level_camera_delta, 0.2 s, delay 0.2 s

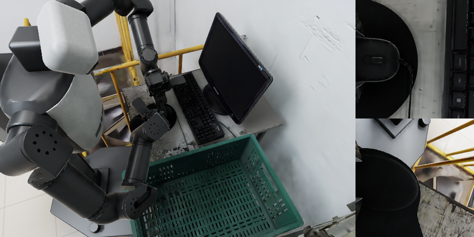R -170 980 575, -38 86 35, 68 0 73, 45. L -81 969 676, 4 100 3, 36 1 -93, 56. Camera 999, 0 84 55, 100 0 0

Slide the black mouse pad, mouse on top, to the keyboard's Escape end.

R491502549508503508496 L490499551500501499493
